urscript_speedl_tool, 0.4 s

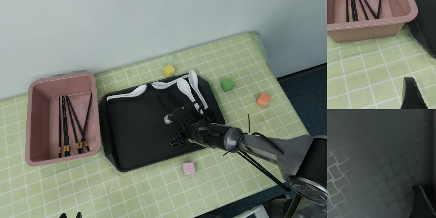R 73 742 218, -16 95 28, 84 -2 55, 26. L -221 580 -41, -5 60 80, 100 2 4, 31. Camera 758, 0 92 39, 100 0 0

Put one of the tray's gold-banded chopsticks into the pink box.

speedl(in_tool([0.007, -0.003, -0.011, 0.00, 0.01, -0.01]), a=5) # right
rq_move(255) # right
speedl(in_tool([0.055, 0.027, 0.032, -0.24, -0.23, 0.43]), a=5) # left
rq_move(179) # left
